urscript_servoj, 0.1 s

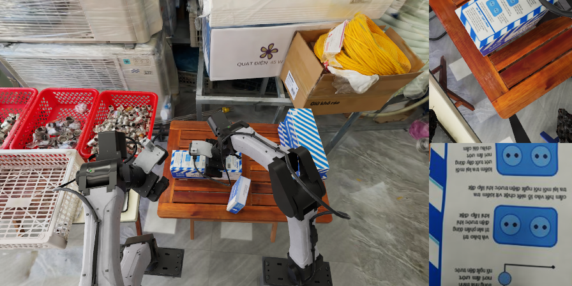R joints 35 120 88 -45 -21 -55, 329 80 58, -2 42 -91, 100 6 0, 94. L joints 15 55 59 -73 21 40, 199 222 205, 41 -25 -87, -50 -86 1, 93. Camera -81 39 867, 53 2 -85, 8 -100 2
servoj([0.6182, 2.0880, 1.5438, -0.7776, -0.3690, -0.9676]) # right
rq_move(1) # right
servoj([0.2544, 0.9537, 1.0271, -1.2728, 0.3609, 0.7043]) # left
rq_move(3) # left

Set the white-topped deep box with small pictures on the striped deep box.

servoj([0.6148, 2.0903, 1.5466, -0.7786, -0.3690, -0.9688]) # right
rq_move(95) # right
rq_move(0) # left
